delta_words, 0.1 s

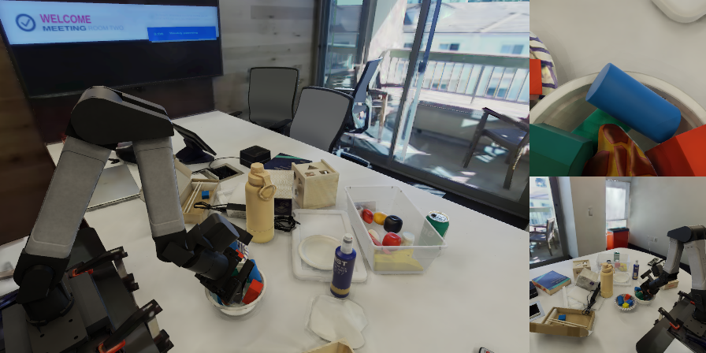R -96 579 497, 41 79 45, 75 -1 -66, 73. Camera 633, 0 46 89, 100 1 0

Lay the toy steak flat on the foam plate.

R right 2 up 1 away 1 tipright 1 close 5
